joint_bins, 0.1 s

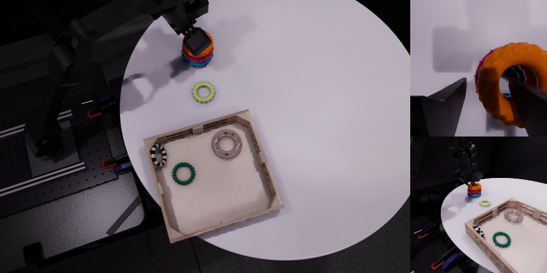R joints 16 130 129 -70 -1 0, 494 143 71, 31 10 -94, 27 -96 -1, 47. Camera 340 -409 899, 10 28 -95, 94 -33 0

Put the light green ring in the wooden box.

128 128 128 128 128 128 131
